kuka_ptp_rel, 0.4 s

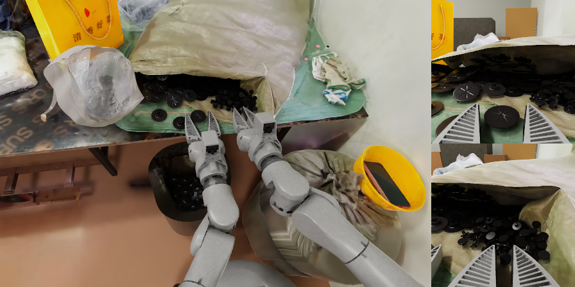R joints -25 -7 -40 -67 30 -11 -26, 766 -24 25, 93 11 -36, 12 -99 0, 22. L joints 30 3 35 -54 -21 -12 31, 757 111 17, 98 9 -18, 9 -100 0, 64. Camera 340 158 601, 47 -14 -87, -10 -99 10

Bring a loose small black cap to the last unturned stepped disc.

R: PTP_REL {A1 0.17, A2 -3.88, A3 -0.13, A4 -1.84, A5 0.84, A6 -0.86, A7 5.96}
R: GRIP(23.5)
L: GRIP(64.4)
